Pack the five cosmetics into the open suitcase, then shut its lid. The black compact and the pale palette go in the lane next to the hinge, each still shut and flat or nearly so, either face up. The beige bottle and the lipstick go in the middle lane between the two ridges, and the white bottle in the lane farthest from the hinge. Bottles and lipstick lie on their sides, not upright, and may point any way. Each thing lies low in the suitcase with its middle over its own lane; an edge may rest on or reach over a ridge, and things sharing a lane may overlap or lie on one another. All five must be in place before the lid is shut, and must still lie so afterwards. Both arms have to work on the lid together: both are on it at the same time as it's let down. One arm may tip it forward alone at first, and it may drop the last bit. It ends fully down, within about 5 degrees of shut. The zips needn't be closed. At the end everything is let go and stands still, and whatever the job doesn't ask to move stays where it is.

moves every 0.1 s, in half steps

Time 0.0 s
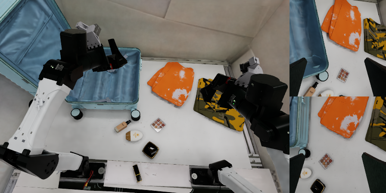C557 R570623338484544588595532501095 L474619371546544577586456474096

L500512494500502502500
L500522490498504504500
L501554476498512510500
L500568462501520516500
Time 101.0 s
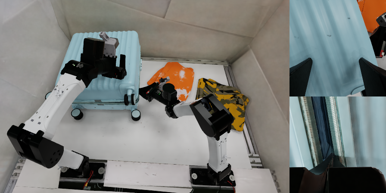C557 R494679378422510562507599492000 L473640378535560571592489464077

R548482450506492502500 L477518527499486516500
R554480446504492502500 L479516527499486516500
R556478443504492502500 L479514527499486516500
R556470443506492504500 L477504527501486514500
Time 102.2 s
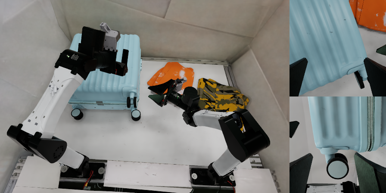C557 R511662364420503561503600498069 L474629374532563571593494463094

R513496487492498492526 L462462500500486508500
R510502492494498494509 L466484508498486508500
R510502494496498494500 L469490515500486506500
R508498496 L471490523504486506500
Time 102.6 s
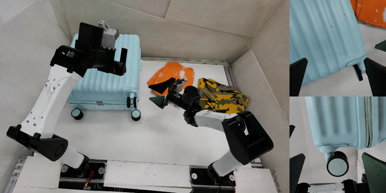C557 R512662363420507560505600494095 L472626371531566568593494463094

R508494496 L473486525506486504500
R508492496 L473482525508486504500
R508490496 L473482527510486504500
R508490498 L477484525508488504500
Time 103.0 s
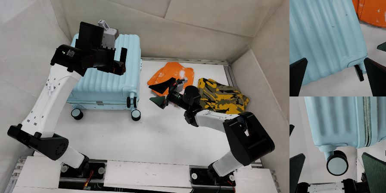C557 R513662362420508560505600493095 L472626371530566569593495464094

R504494498 L481488519508490502500
L485488517506492500500
R500504498 L490492510504494500500
L496494506
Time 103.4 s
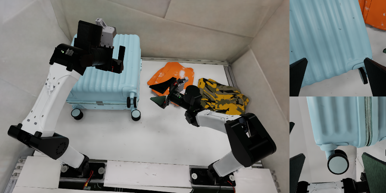C557 R513661362420508559506600494095 L469625373525565571595498468094

L502494504
L504498502
L504498502
hold
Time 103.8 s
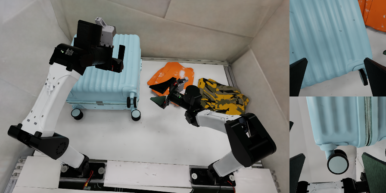C557 R513661362420508559506600494095 L469624374525564572595498469094

hold
hold
hold
hold
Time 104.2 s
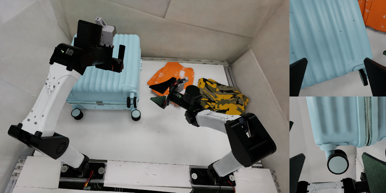C557 R513661362420508559506600494095 L469624374525564572595498469094

hold
hold
hold
hold
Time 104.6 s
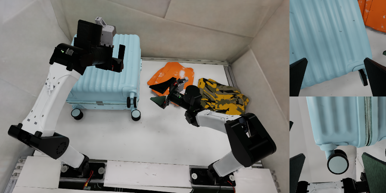C557 R513661362420508559506600494095 L469624374525564572595498469094

hold
hold
hold
hold
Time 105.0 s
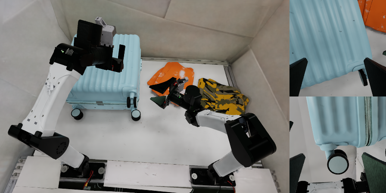C557 R513661362420508559506600494095 L469624374525564572595498469094

done
